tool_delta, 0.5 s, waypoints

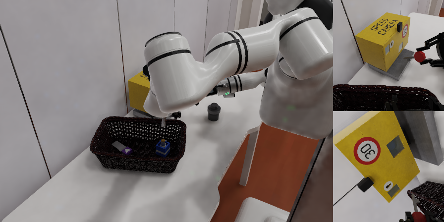R 45 579 899, -97 22 -5, 20 74 -64, 27. L -4 571 776, 1 70 71, 100 4 -6, 61. Camera 731, 0 58 81, 100 0 0

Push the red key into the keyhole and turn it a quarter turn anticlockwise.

R511494496509488458473 L500500500500500500501
